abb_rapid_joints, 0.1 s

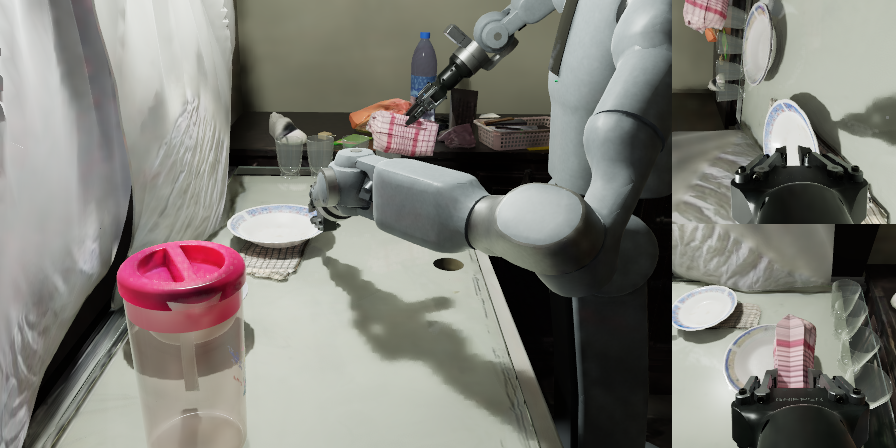R joints -22 -35 -53 123 87 -5 -13, 328 -472 185, 69 16 -71, 17 -98 -5, 38. L joints 33 -50 26 -96 40 -19 28, 510 -64 91, 33 -80 -50, -21 45 -87, 16. Camera 359 1105 553, 8 -92 -38, -100 -9 0
T_ROB_R: MoveAbsJ [-22.2,-34.8,-52.8,122.6,87.0,-5.2,-12.7], vmax, fine, tool0;
T_ROB_R: g_MoveTo 38.4;
T_ROB_L: MoveAbsJ [33.5,-49.8,26.0,-96.0,40.2,-19.1,27.9], vmax, fine, tool0;
T_ROB_L: g_MoveTo 15.7;

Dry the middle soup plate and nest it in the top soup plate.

T_ROB_R: g_MoveTo 32.7;
T_ROB_L: MoveAbsJ [34.7,-52.2,26.7,-98.2,42.2,-17.0,29.4], vmax, fine, tool0;
T_ROB_L: g_MoveTo 16.3;
